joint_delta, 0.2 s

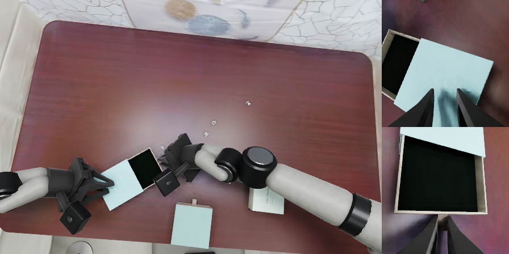R joints -31 23 -70 -83 -17 -6 -33, 362 114 22, -1 71 -70, 82 41 40, 10. L joints -10 69 -31 -87 -13 -60 -54, 305 250 53, -18 -65 -74, -73 60 -34, 23. Camera 347 67 590, 17 -5 -98, -6 -100 4

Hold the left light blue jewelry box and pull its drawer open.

R499500501501501499499514 L499499496499503507495501
